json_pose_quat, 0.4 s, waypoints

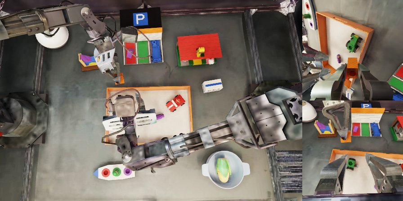R 40 57 124, 86 9 -50, 11 -99 2, 40. L 114 96 115, -50 -30 -82, 82 16 -55, 19. Camera -108 -17 725, 22 1 -98, -4 -100 -2
{"right": {"position": [0.040, 0.057, 0.124], "rotation": [0.021, -0.866, -0.053, -0.498], "gripper": 0.040}, "left": {"position": [0.114, 0.096, 0.115], "rotation": [0.109, -0.583, -0.754, 0.284], "gripper": 0.019}}

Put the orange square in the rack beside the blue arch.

{"right": {"position": [0.062, 0.022, 0.119], "rotation": [-0.116, -0.908, -0.187, -0.357]}, "left": {"position": [0.189, 0.181, 0.108], "rotation": [-0.063, -0.551, -0.823, 0.124], "gripper": 0.008}}
